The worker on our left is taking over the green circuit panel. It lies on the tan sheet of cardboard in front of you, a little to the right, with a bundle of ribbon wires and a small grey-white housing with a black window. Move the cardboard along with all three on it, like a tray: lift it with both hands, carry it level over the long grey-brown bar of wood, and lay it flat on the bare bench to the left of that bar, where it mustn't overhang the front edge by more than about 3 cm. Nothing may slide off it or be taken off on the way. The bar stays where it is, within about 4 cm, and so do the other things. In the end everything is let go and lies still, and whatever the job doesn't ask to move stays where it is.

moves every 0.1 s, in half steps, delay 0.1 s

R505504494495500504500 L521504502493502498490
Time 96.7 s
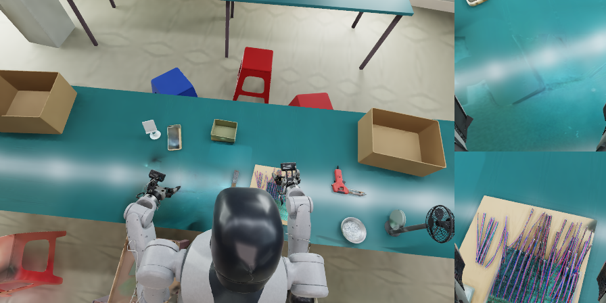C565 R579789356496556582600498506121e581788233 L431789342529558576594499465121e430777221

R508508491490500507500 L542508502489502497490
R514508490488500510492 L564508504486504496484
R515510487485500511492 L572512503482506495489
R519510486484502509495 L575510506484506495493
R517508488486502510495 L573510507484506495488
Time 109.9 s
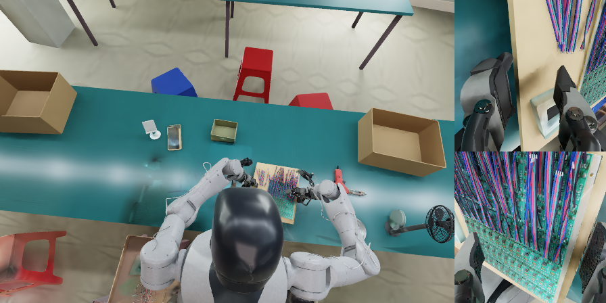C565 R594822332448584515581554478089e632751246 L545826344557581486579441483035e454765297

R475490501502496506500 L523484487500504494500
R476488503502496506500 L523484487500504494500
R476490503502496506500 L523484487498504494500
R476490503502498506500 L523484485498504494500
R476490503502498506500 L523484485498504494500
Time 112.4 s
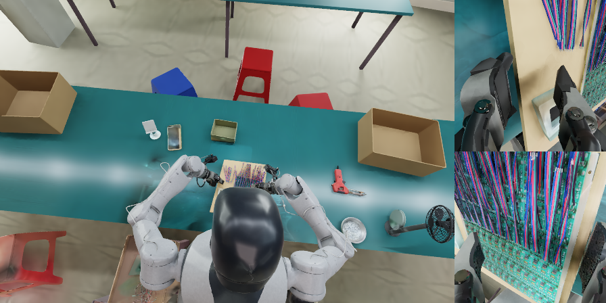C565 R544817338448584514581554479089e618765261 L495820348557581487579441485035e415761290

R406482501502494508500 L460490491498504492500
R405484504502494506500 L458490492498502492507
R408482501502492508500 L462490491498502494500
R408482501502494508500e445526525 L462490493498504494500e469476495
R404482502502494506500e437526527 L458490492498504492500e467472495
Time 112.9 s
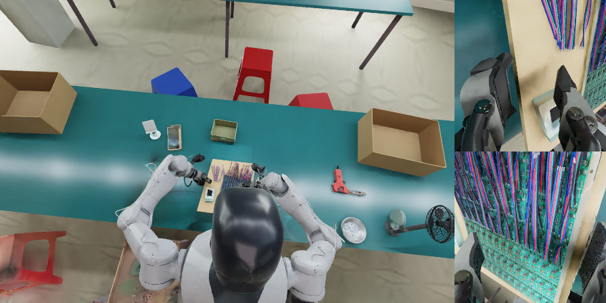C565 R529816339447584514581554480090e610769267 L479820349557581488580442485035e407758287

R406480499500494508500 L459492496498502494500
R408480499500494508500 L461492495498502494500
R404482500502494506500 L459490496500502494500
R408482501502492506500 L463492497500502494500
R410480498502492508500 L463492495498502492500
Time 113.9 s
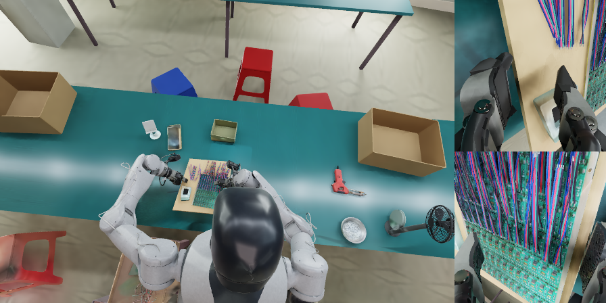C565 R496816343447584513582555481090e583776278 L446821350557581488580442486035e395747283

R436494496502494506500 L494508500498500492500
R437508498502494506500 L492518502501502491500
R444518494502494506500e448512489 L499530498500504492500e511500515
R456520493502496506500e457514484 L513534496500504492500e514500519
R464510490500496506500 L523522499500504494500
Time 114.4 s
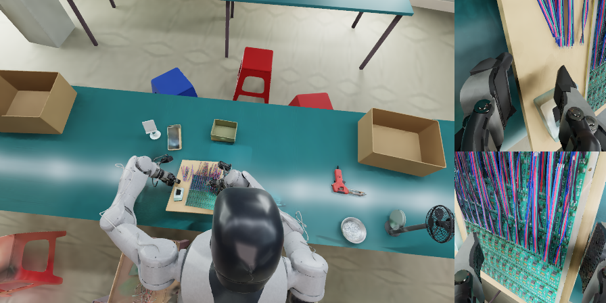C565 R485821344447584513582554483090e573777279 L435826350558581488580441487035e396746284

R471504494500496506500 L527516500500502494500
R475504495502496506500 L532516501500504494500
R477502492502496506500 L533516498500504494500
R475498493502496506500 L533510498500504494500
R475494495500496508500e480506489 L531508499500504494500
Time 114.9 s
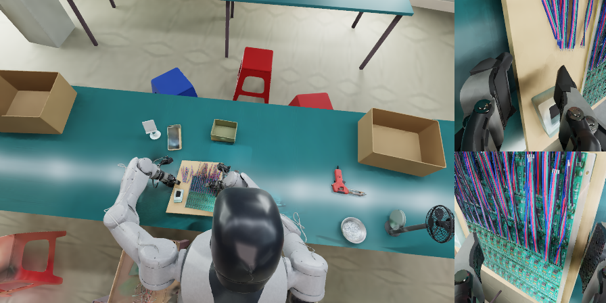C565 R484828343447584513582554482090e570778277 L433832350557581488580442487035e398747287

R475492495500496508500e478508488 L530508497500504494500
R475492493500498506500 L531508499500504494500e508496512
R473490494502496506500 L531506499500504494500e506494513
R474488496502496508500 L529504498500506494500
R474488496502496508500 L529504498501504491500
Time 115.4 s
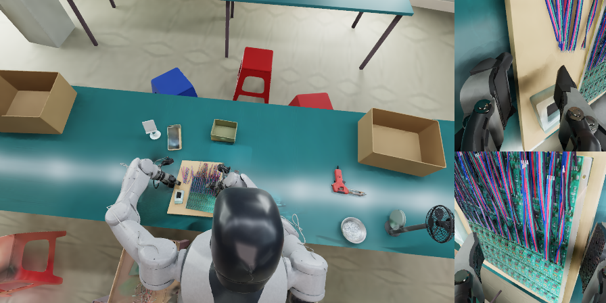C565 R484831343447584512582554482090e568779275 L434835350557581488580442487035e399747288

R475486495502496506500 L531500499500504492500
R475484495500496506500 L531498499500504494500
R475482495502496506500 L531496499500504494500
R475480495502496506500 L531496499500504494500
R475480495502496508500 L531498499500504494500
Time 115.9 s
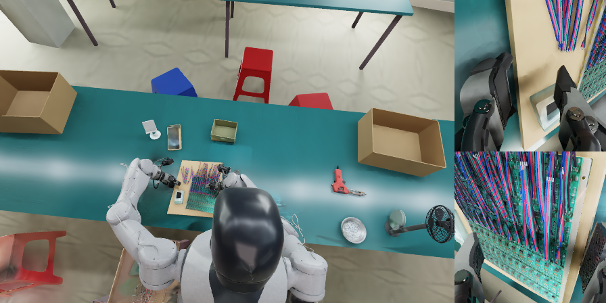C565 R484832343447584512582554482090e568779275 L433836350557581488580441487035e400747289

R476480497502496508500 L531498499500504494500
R476480497502496506500 L531496499502504493500
R476478497502496506500 L531496499502504493500
R476480497502496506500 L530498497500504494500
R475480495502496506500 L530498497500504494500
R475480495502496506500 L530496497500504494500
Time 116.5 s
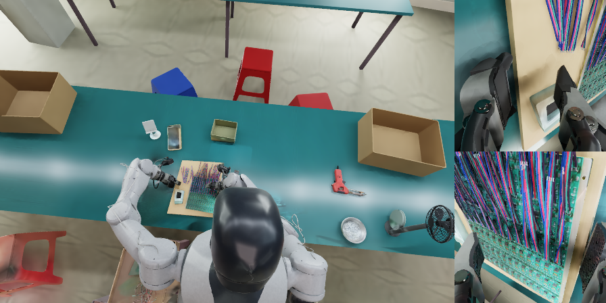C565 R484832343447584512582554482090e568780275 L433836350558581488580441487035e400747289

R481484493502496506500 L525498499500504494500
R488488493502496508500 L519500501500504494500
R496490493502496506500 L513502500500504494500
R502494493 L507504502
R507494496 L499502504
R513496494 L493500504
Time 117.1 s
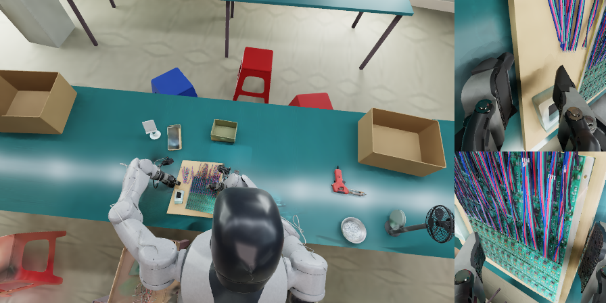C565 R484832342445583512581556483087e569780274 L433836351559579487578439485033e401748290

R516488497e506508486 L489492503500500500514
R516484497e504508486 L487482504
R512456498 L485456505500500500495e474468496
R514434498 L487434506502500499488e463458488
R520422502 L480426504501500502491
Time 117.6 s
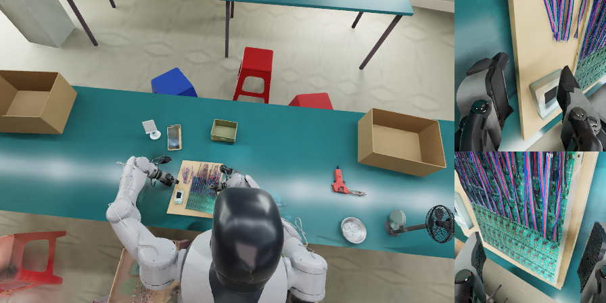C565 R487825340445583511581556483086e572781272 L431830352560579487578439486037e399745290

R523420501 L480422504
R521436502 L483436507
R520452502e516494505 L486452508
R511476501e506500498 L493476504
R502490501 L499490502
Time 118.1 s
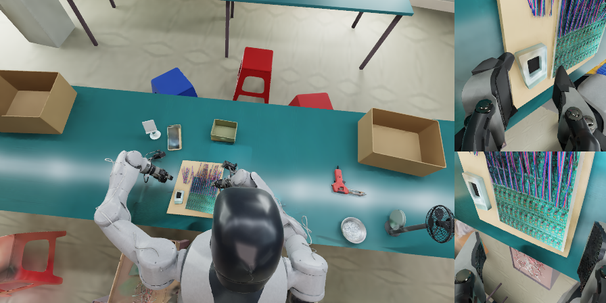C565 R492810340445583512581556484086e577779275 L426815352559579487578439486032e393737287

R502500499
hold
hold
hold
hold
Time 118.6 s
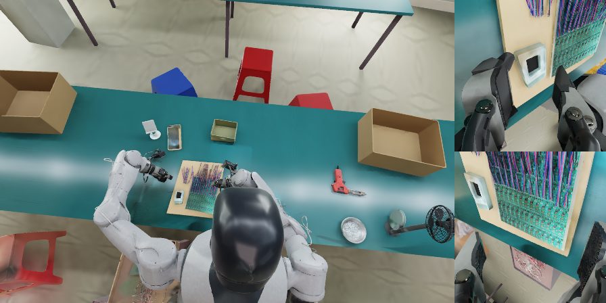C565 R492810340445582512581557484086e577779275 L426815353559579487578439486032e393737287

hold
hold
hold
hold
hold
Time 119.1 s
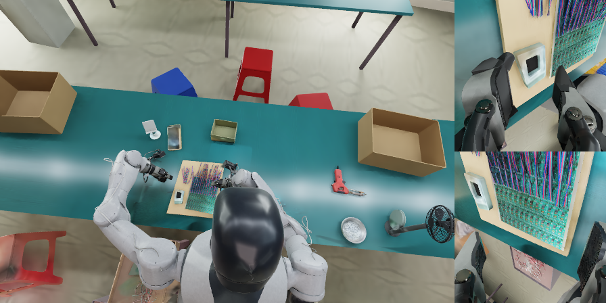C565 R492810340445582512581557484086e577779275 L426815352560579487578439486032e393737287

hold
hold
hold
hold
hold
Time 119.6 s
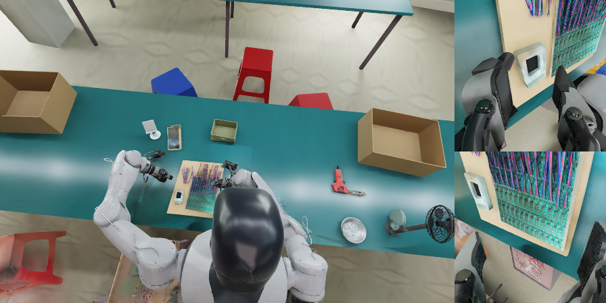C565 R492810340445582512581557484086e577779275 L426815352560579487578439486032e393737287

done
